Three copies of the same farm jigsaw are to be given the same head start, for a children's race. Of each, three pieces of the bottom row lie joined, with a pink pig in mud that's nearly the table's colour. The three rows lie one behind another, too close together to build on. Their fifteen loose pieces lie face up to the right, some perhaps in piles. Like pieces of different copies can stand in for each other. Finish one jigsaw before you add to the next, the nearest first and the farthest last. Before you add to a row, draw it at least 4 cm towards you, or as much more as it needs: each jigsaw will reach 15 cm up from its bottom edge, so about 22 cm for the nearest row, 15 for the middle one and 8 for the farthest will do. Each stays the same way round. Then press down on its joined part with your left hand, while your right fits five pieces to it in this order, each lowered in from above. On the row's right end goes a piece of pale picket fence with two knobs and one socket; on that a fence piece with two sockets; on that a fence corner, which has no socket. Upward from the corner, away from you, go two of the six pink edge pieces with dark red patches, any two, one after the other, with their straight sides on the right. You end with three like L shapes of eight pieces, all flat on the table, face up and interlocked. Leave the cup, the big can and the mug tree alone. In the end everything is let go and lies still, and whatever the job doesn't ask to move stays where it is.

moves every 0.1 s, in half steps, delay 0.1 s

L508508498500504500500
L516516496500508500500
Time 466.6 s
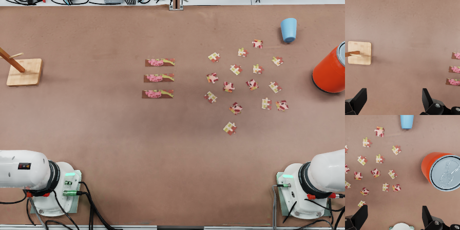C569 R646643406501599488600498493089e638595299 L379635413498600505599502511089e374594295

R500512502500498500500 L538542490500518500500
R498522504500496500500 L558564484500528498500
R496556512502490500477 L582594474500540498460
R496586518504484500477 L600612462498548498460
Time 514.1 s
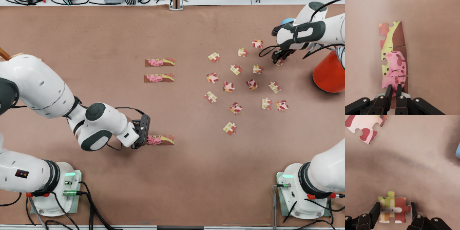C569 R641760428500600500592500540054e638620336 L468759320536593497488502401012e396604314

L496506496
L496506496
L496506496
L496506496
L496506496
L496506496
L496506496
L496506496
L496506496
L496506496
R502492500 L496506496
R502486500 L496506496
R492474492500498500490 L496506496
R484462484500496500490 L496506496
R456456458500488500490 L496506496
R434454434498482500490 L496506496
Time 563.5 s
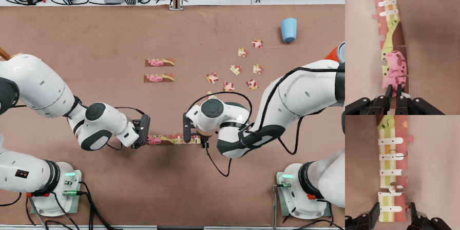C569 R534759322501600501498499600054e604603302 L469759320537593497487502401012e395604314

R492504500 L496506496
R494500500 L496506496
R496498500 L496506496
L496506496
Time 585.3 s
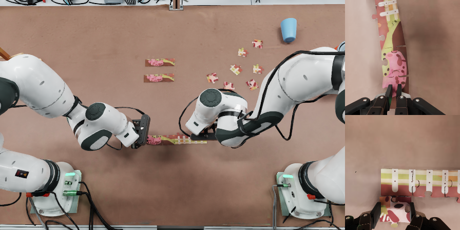C569 R533759332500600500400500497051e606606309 L469759320537593497487502401012e395604314

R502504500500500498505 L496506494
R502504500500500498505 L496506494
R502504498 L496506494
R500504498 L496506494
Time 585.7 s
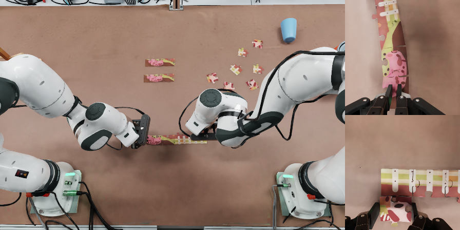C569 R533759332500600500400500497056e606606309 L469759320537593497487502401012e395604314

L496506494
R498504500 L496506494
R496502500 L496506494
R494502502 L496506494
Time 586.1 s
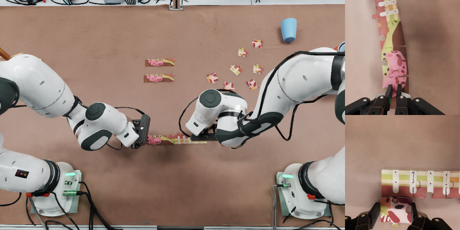C569 R533760332500600500400500497056e606606309 L469759320537593497487502401012e395604314

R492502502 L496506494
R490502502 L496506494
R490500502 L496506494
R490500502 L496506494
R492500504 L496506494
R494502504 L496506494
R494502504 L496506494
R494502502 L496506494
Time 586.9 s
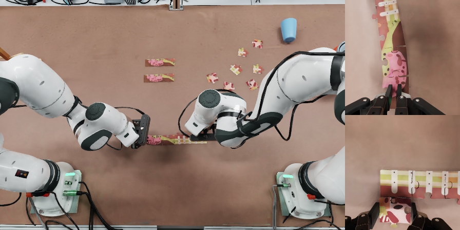C569 R532760332501600500400501497056e606606309 L469759320537593497487502401012e395604314

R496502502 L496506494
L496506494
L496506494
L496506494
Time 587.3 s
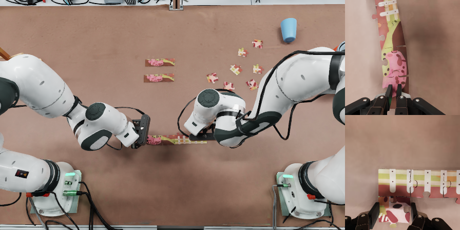C569 R532760332501600500400501497056e605607310 L469759320537593497487502401012e395604314

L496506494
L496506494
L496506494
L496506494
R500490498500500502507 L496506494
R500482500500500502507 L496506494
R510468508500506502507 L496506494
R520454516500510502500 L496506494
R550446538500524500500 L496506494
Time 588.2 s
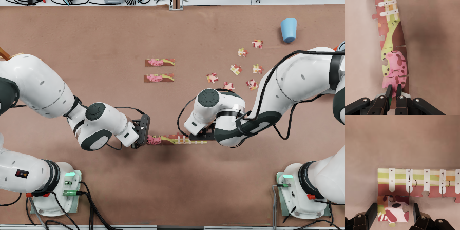C569 R532759333500600500400500498063e606606310 L469759320537593497487502401012e395604314

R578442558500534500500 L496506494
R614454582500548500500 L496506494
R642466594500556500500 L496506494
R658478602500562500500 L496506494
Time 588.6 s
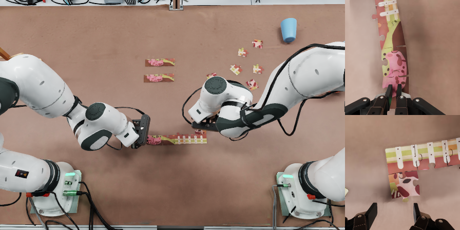C569 R540754343500600500401500516063e611604308 L469759320537593497487502401012e395604314

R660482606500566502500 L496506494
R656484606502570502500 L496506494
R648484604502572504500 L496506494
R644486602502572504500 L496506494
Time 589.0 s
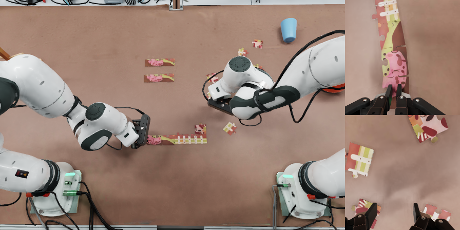C569 R563754362502600499411502546063e619602309 L469759320537593497487502401012e395604314

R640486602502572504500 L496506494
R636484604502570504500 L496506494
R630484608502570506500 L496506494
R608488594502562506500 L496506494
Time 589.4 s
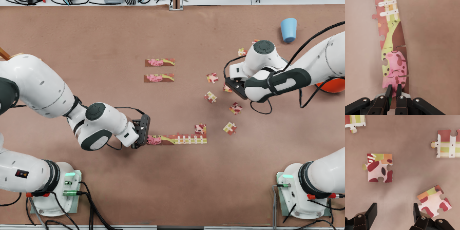C569 R585753379502600500433502574063e625602312 L469759320537593497487502401012e395604314

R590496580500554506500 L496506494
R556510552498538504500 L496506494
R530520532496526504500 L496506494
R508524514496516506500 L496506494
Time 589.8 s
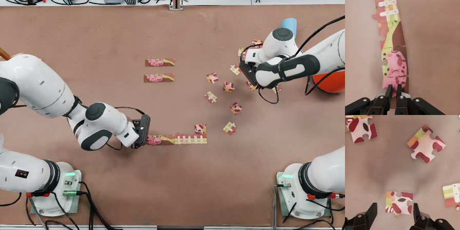C569 R601753391502600501453500588063e629603315 L469759320537593497487502401012e395604314

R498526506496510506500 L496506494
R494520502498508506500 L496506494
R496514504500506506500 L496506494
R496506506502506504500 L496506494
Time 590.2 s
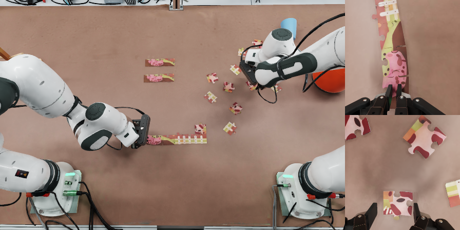C569 R601756392502600499456502590063e630605318 L469759320537593497487502401012e395604314

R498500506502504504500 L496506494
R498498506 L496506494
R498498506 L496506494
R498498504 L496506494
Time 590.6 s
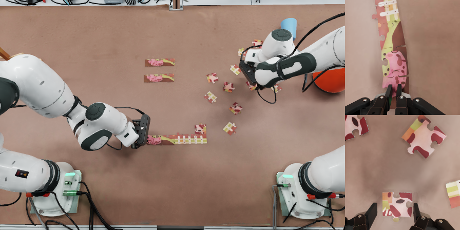C569 R601757392502600499457501590063e630605319 L469759320537593497487502401012e395604314

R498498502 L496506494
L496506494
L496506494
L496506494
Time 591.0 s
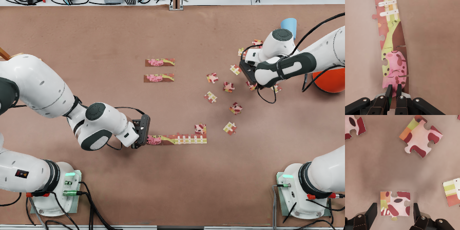C569 R601757393501600500458500591063e630605319 L469759320537593497487502401012e395604314

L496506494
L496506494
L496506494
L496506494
